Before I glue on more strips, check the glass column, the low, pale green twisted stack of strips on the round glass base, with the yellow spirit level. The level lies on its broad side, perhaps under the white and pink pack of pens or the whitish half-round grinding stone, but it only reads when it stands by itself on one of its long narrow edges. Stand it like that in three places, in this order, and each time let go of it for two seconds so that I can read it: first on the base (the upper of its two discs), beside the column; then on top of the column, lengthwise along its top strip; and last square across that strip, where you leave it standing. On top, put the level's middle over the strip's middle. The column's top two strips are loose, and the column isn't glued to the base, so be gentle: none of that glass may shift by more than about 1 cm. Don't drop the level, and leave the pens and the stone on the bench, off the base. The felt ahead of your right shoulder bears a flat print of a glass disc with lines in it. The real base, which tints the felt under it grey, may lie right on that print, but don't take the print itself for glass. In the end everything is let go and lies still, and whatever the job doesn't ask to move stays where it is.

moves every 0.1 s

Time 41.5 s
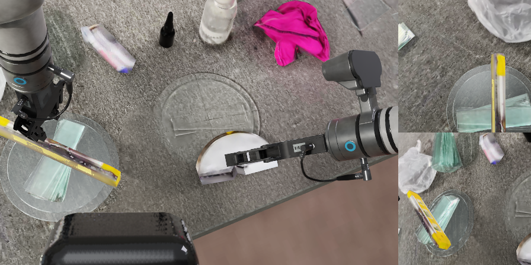C565 R537681321433574508570559541061e603651274 L466678327501600500538499593030e423616305

hold
hold
hold
hold
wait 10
done
